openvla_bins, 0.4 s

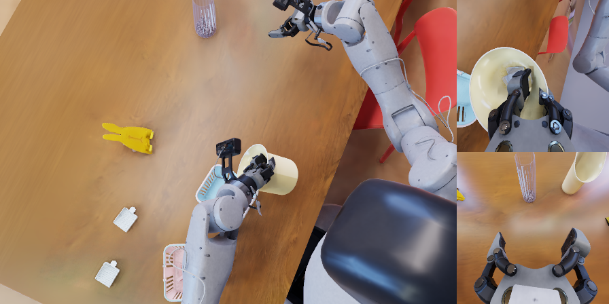R 141 -389 1244, -71 -23 67, 44 -88 17, 121. L 109 27 1148, 54 -47 69, 68 -24 -69, 8. Camera 1368, 0 -19 -98

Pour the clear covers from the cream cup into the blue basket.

128 128 128 128 128 128 255 108 143 123 108 160 85 0
